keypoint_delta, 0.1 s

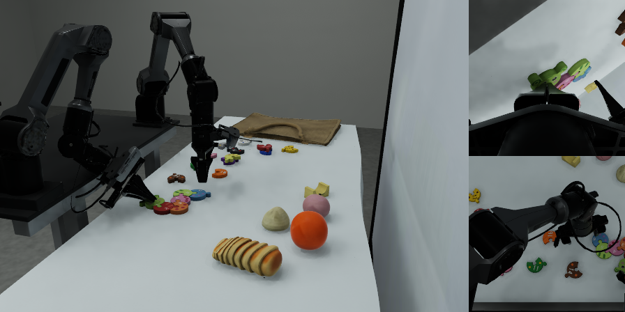R -208 435 898, 79 62 1, 42 -55 72, 0. L -82 409 1004, -1 100 1, -1 -1 100, 74. Camera 459, 0 34 94, 100 0 0

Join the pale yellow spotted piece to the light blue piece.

R500501501496505498497506498 L528497578526500502482500497
